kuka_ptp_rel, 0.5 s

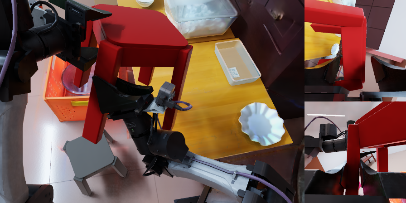R joints 51 78 44 79 20 23, 283 46 446, 68 30 67, 71 -51 -49, 29. L joints -11 99 135 -61 29 -78, 380 39 484, 68 -63 -37, 28 -25 93, 87. Camera -6 3 854, 46 -12 -88, -16 -99 5

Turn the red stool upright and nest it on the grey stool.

R: GRIP(0.0)
L: PTP_REL {A1 -0.99, A2 1.17, A3 -0.13, A4 1.53, A5 -0.89, A6 -0.49}
